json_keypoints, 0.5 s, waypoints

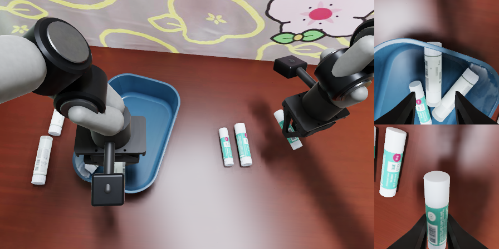R 434 -245 84, -5 15 -99, 31 -94 -16, 18. L 400 88 96, -14 12 -98, 4 99 11, 36. Camera 232 3 601, 41 -9 -91, -10 -99 5
{"right": {"points": [440.8, -263.5, 202.0, 428.4, -227.7, 86.6, 440.0, -263.3, 80.6]}, "left": {"points": [416.6, 74.2, 214.3, 401.1, 115.7, 99.4, 399.0, 60.4, 93.2]}}

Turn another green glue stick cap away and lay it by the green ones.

{"right": {"points": [439.5, -267.2, 202.4, 428.1, -233.8, 86.6, 437.5, -262.7, 81.5]}, "left": {"points": [417.3, 74.5, 213.7, 401.2, 116.7, 98.8, 399.6, 59.6, 92.5]}}
